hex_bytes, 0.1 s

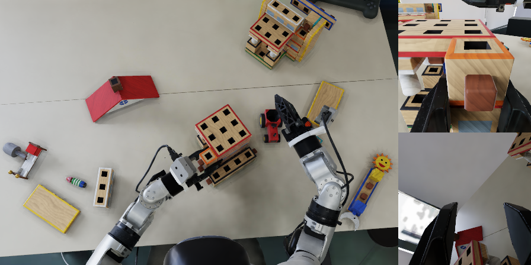R 183 776 331, -43 -2 90, 44 87 23, 45. L 36 863 226, 83 0 56, 56 0 -83, 31. Camera 950, 0 95 31, 100 0 0

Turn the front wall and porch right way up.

80080080080080080078B800800800800800800C8D
